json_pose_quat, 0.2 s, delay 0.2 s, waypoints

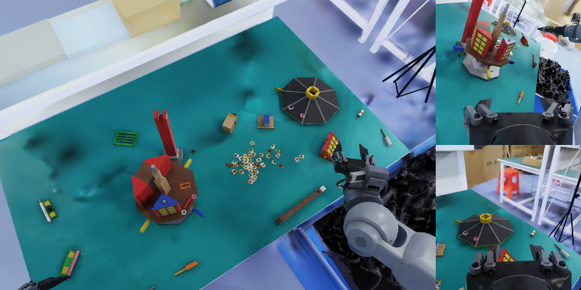R 500 -392 155, 83 -32 -46, -32 -94 9, 54. L 219 317 182, 36 -81 -47, -68 -57 46, 84. Camera 167 11 906, 45 -5 -89, -12 -99 0
{"right": {"position": [0.500, -0.392, 0.155], "rotation": [0.121, 0.847, -0.115, 0.505], "gripper": 0.054}, "left": {"position": [0.219, 0.317, 0.182], "rotation": [0.387, 0.819, -0.252, 0.340], "gripper": 0.084}}

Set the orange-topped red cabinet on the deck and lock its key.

{"right": {"position": [0.510, -0.375, 0.072], "rotation": [0.115, 0.881, -0.266, 0.374]}, "left": {"position": [0.219, 0.316, 0.182], "rotation": [0.388, 0.817, -0.249, 0.346]}}
